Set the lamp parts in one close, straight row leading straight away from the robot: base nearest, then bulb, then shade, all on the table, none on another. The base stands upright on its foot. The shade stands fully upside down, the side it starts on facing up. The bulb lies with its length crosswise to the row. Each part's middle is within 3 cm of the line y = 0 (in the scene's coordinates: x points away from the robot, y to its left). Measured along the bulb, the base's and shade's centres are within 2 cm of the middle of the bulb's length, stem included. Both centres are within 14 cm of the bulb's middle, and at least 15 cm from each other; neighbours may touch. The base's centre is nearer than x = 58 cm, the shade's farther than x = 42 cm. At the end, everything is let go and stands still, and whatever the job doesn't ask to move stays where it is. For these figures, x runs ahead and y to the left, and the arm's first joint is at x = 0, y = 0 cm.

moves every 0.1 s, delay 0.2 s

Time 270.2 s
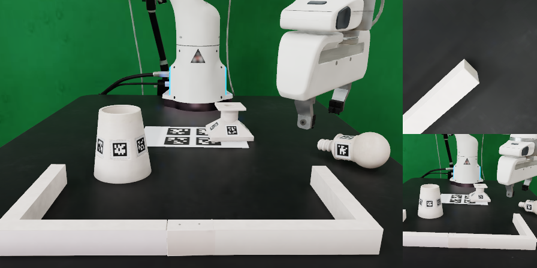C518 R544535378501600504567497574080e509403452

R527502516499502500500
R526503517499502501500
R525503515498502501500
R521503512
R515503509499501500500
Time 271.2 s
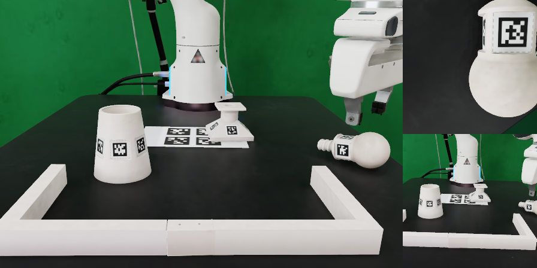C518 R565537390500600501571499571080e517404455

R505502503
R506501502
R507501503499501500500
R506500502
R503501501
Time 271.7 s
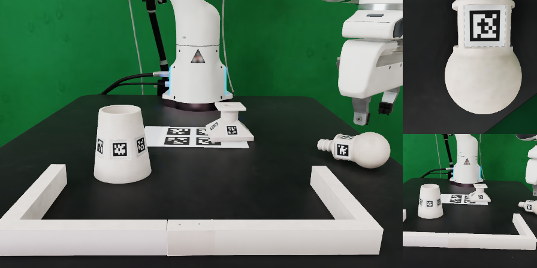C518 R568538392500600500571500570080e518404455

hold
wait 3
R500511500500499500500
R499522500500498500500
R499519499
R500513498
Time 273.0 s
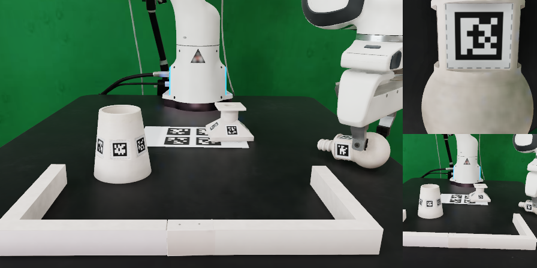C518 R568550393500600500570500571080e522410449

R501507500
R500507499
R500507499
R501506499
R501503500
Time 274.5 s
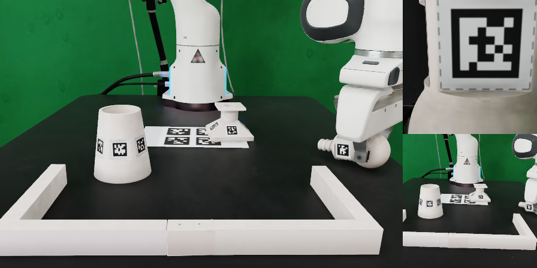C518 R568554392500600500570500571058e523412446

R484487500500494500490
R473485499500492500490
R468490499501489500490
R467496499501488500490
R467496498500488499490
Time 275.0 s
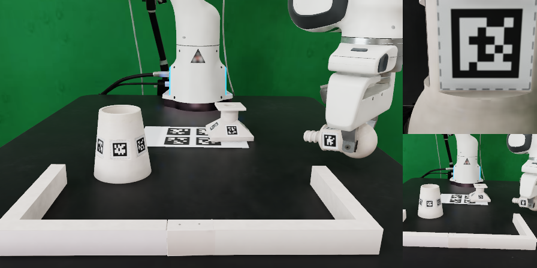C518 R557549392500600500559500581058e517408448

R468496498500488499490
R467499499500489499490
R467500498500489500490
R467500498500488500490
R468499499500488500490
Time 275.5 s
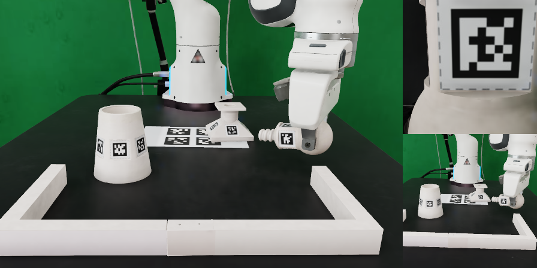C518 R539548390500600500540500592058e507406449

R467500498500488499490
R467501498500488499490
R467502498500488499490
R482501499499494500490
R485502500499495499490
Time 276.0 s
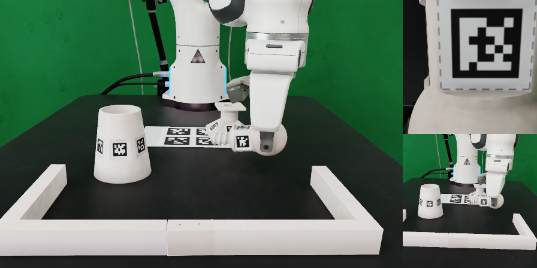C518 R522549389500600500520500598058e499405449

R485503499500492500490
R477504498500493500490
R487503498500496500490
R495504499500497499490
R494504499500496499490
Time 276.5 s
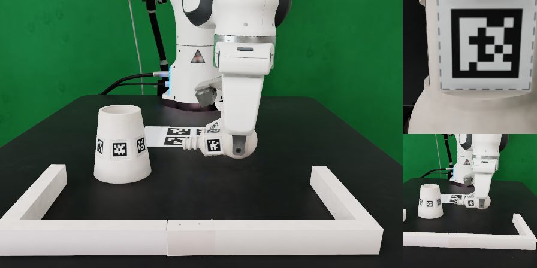C518 R514550389500600500511500599058e495405448

R490505498500497499490
R492505498500497500490
R495504499
R497503499
R497504499
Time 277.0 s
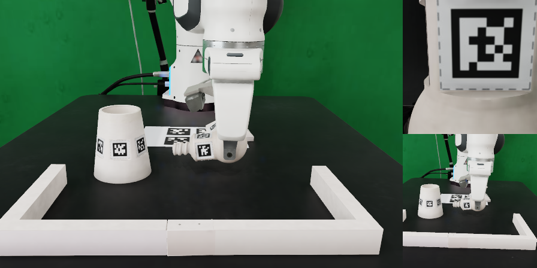C518 R511551389500600501505499600058e493406447

R499507498500499499490
R499507498
R499505498499499500523
R499501499499499500523
R500501500500500500518
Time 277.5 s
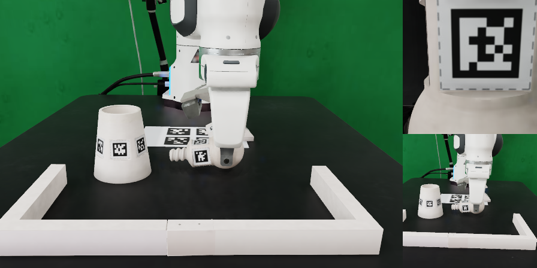C518 R510554389500600500504500600070e493408445

hold
hold
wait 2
R500486500
R499472499
R492467499500500506500
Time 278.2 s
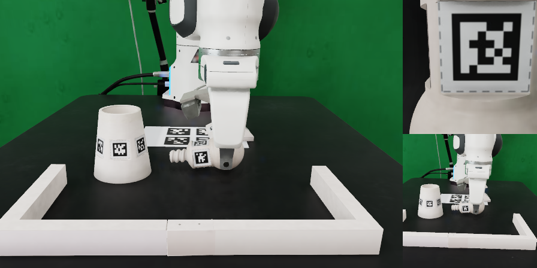C518 R510551388500600500504500600079e493406448

R487475500501501510500
R481485498501502515500
R474488495501502518500
R470488493501502520500
R473488494501502519500
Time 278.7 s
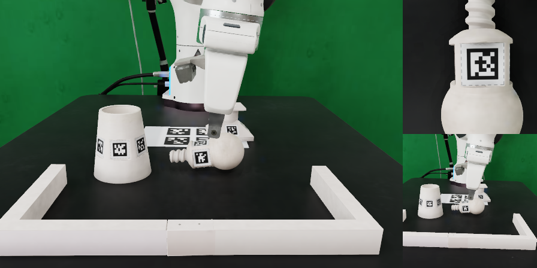C518 R500540387477597503507499600079e496400456

R473487494501502519500
R473486494501501519500
R476488495501501518500
R480491495501502515500
R484494496501501511500
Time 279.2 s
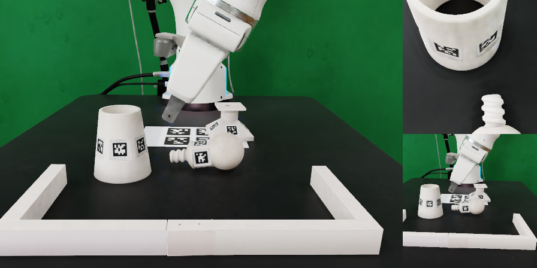C518 R487533385449586506510499599079e499400456

R491497497500500506500
R493497498500500505500
R492496499500501506500
R491496497500501507500
R493497497500500506500
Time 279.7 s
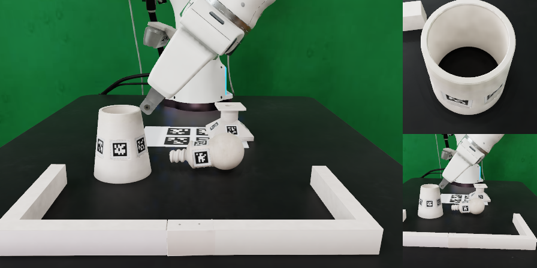C518 R481531384438578509512499599079e500400455

R494498498500500505500
R493497498500500505500
R492496497500500505500
R496498498500500503500
hold
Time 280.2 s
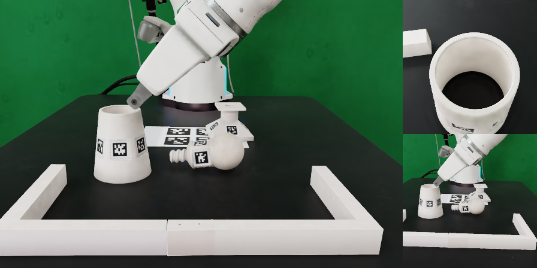C518 R478529383431572509513500599079e500401454

hold
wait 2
R495510501500500504500
R491519502501500507500
R494517500501500505500
R493509498
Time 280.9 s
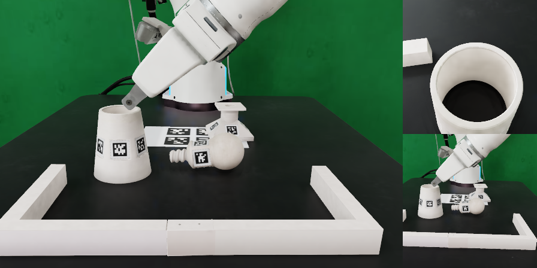C518 R475534384426567510513499599079e501403451

R490504499499500501500
R489509502
R493510501
R495505500
R494503499
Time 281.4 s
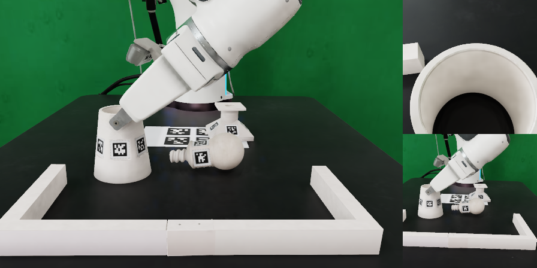C518 R471538384425566510514500599079e501406447

R494505500
R494506500
R494505499
R496504499
R498502499
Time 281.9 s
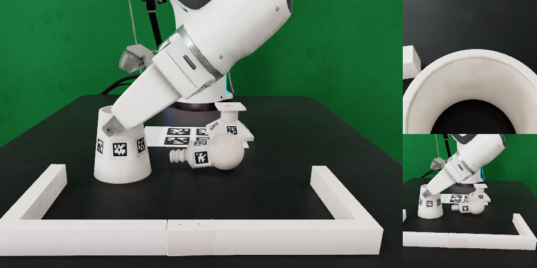C518 R468540384425566510514500599079e501407445

hold
hold
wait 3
R500500500500500500460
R500500500500500500460
R500500500500500500460
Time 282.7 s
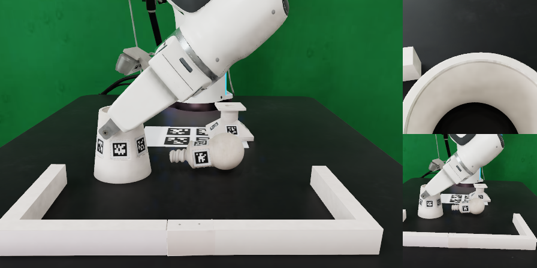C518 R468541384425566510513500599068e500408445

R500500500500500500460
R500500500500500500460
R499489501499500496490
R498479502498501492490
R495473505498501486490
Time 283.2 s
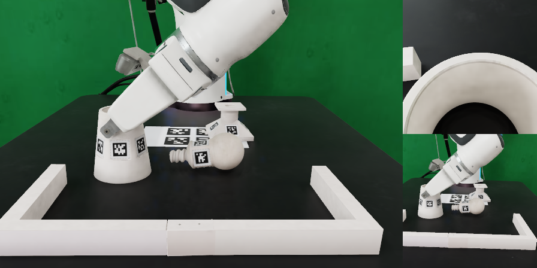C518 R468540384426567510513500599068e499406448

R495476507497501483490
R495481507497502481490
R495481507497502481490
R496482505497501481490
R497483506496501481490
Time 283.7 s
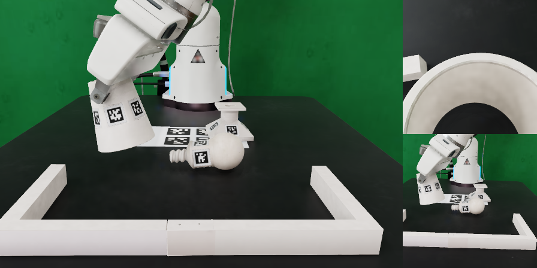C518 R465527386450586506517502599068e493397462

R497484506496501481490
R497484506497501481490
R496489507497501481490
R495492508496501481490
R493499513496501481490
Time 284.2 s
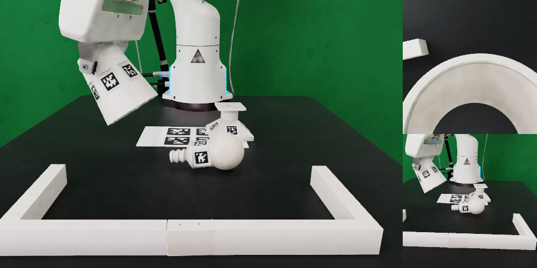C518 R462519389484599500520503598068e490393473

R492502515496501481490
R493508513496501481490
R494511511495501481490
R496519507495501480490
R497523503495501481490
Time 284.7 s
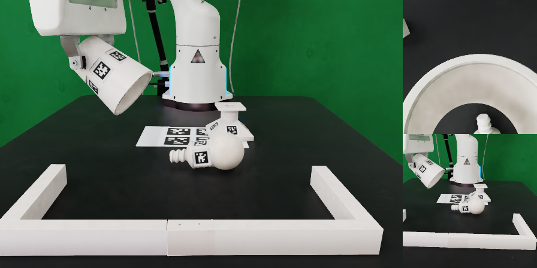C518 R458522395514599493524503597068e488393474

R498526500496501481490
R499526501496501481490
R499526501495501481490
R499527500494502481490
R500526500495502482490
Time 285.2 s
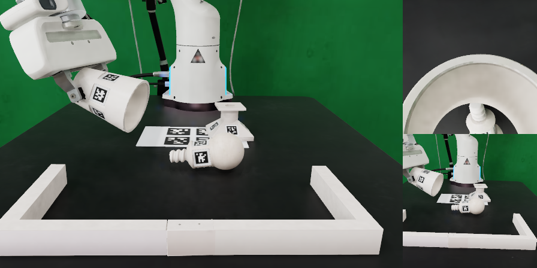C518 R457535398547587486527501596068e480399463

R499523499496501485490
R500516499497500489490
R501512498497501492490
R502510498498501494490
R501510499498500495490
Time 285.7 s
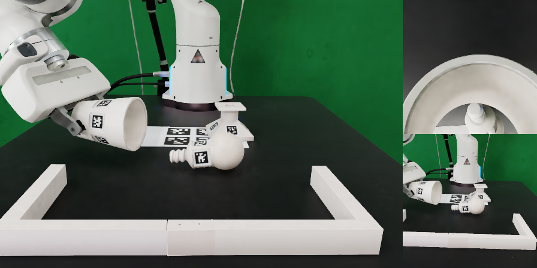C518 R457547399566572480530499596068e469408452

R501508498498500495490
R500507498498501496490
R500503498
R501504498
R501504498499500498490
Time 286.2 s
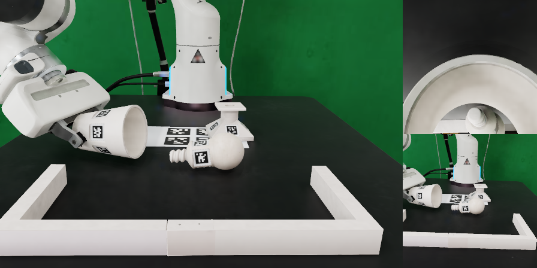C518 R456551399570568478530499595068e466412449

R500507499
R500505499499500499514
R501501498500500500513
R502499497500500500511
R501499498
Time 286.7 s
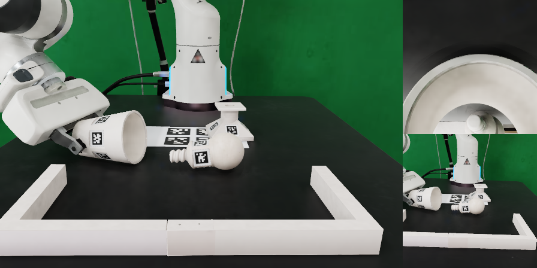C518 R456553399571567478530499595079e464414448

hold
hold
hold
R494488502
R488478506501502501500
R495472511504505503500
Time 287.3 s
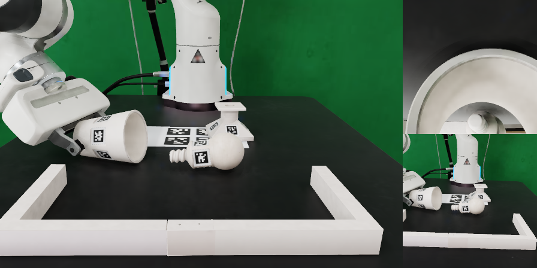C518 R455550399571567478530499595079e467411451

R509476513507508506500
R523482513510510509500
R526482512511511510500
R526481514510512509500
R525481515510513509500
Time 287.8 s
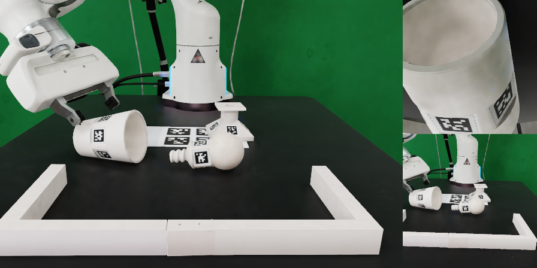C518 R461538405558579478547490588079e477400463

R526484515511513510500
R527486515511512510500
R528492515511511510500
R529497517511512509500
R530501517512512510500
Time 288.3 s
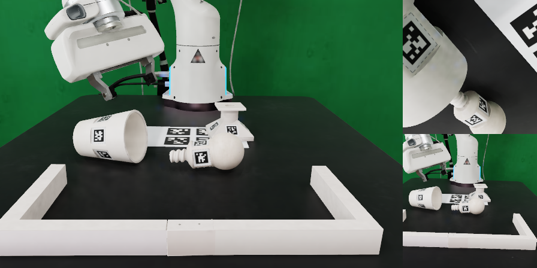C518 R473531411541590482566484573079e489392476

R530500517511512510500
R530499516511512510500
R529499517511512510500
R529501517511512510500
R529502517511512510500
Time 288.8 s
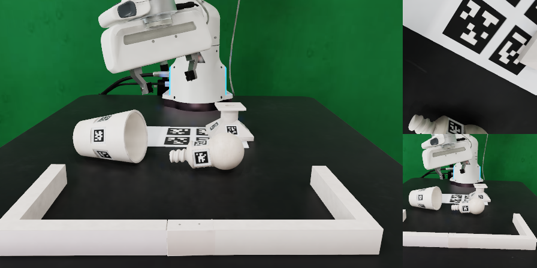C518 R489532420522597495584484552079e497390485

R528505517511512510500
R528507515511512510500
R525508514510511509500
R521508511509509508500
R516506508507507506500
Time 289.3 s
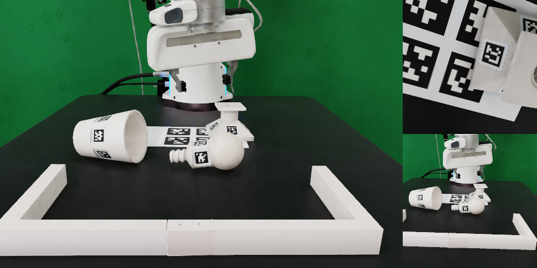C518 R505535429505599513596492527079e503389488

R509503504504504503500
R508503504503503502500
R508503505504504503500
R510503504504504503500
R507502502503503502500
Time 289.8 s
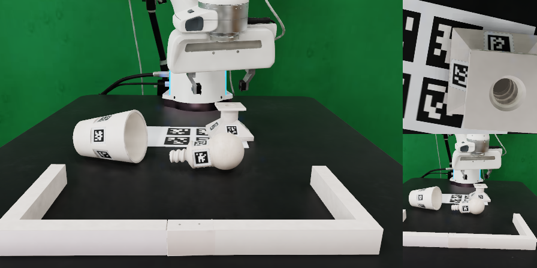C518 R510537432500598520598496519079e504390485

R505503503502502502500
R506503504502502502500
R507502503503503502500
R507502503503503502500
R504502501
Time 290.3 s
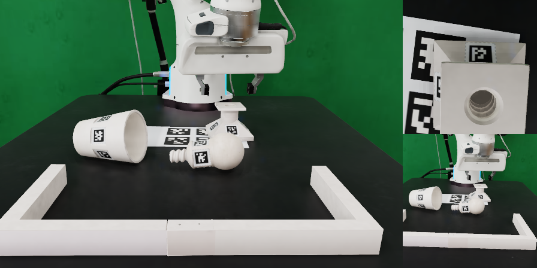C518 R514538434498597524599499514079e504390483

hold
hold
hold
R500503489
R500506480
R500506482
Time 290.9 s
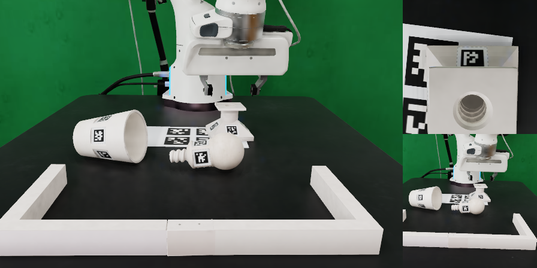C518 R515538433496597525599500513079e503391480

R500509491
R501510497
R501512496500501500500
R499507496
R499505499
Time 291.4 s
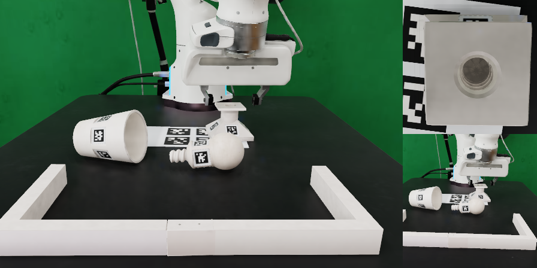C518 R515543428497597526599500512079e499393471

R500505502
R500508502
R500508502
R500507501
R500506501
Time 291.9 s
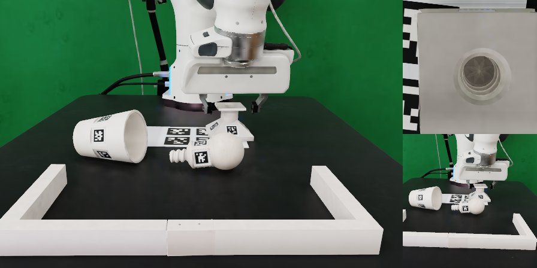C518 R515547428497597526599500511079e496395465

R500503500
hold
hold
hold
hold
